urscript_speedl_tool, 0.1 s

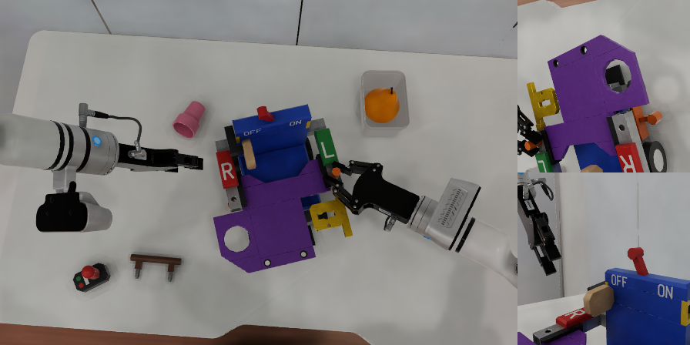R 128 777 238, -83 24 51, 52 1 85, 22. L -117 709 233, 60 79 15, -80 59 11, 48. Camera 920, 0 95 30, 100 0 0

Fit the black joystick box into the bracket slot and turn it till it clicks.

speedl(in_tool([0.001, -0.003, -0.126, 0.00, 0.00, 0.00]), a=5) # right
rq_move(159) # right
speedl(in_tool([0.169, 0.151, -0.037, -0.38, 0.16, 0.90]), a=5) # left
rq_move(54) # left
